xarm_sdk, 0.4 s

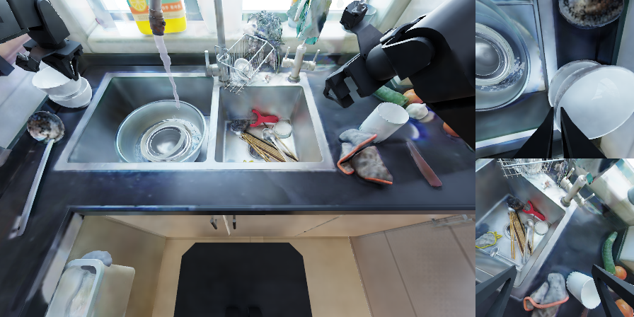R 560 -213 403, 61 5 -79, 51 -79 34, 99. L 692 510 314, -4 19 -98, 9 98 18, 8. Base. Camera 217 24 655, 50 0 -87, 0 -100 0
right.set_servo_cartesian([559.7, -212.5, 402.9, 156.7, -30.3, 45.3])
right.set_gripper_position(845)
left.set_servo_cartesian([691.9, 510.1, 314.3, 169.5, -3.4, 175.4])
left.set_gripper_position(71)
base.move(0.0, 0.0, 0.0)

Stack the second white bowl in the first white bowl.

right.set_servo_cartesian([559.8, -212.7, 402.8, 156.7, -30.3, 45.2])
right.set_gripper_position(844)
left.set_servo_cartesian([693.4, 509.7, 307.3, 170.0, -3.0, 175.4])
left.set_gripper_position(0)
